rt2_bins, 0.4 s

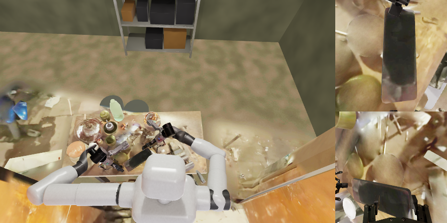R 362 140 49, -15 58 -80, 47 -67 -57, 59. L 222 305 25, 2 -33 -94, -73 -65 21, 0. Camera -120 -4 1319, 53 1 -85, 5 -100 2

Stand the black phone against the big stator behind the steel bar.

0 128 128 115 127 127 128 37 128 128 115 128 128 128 255
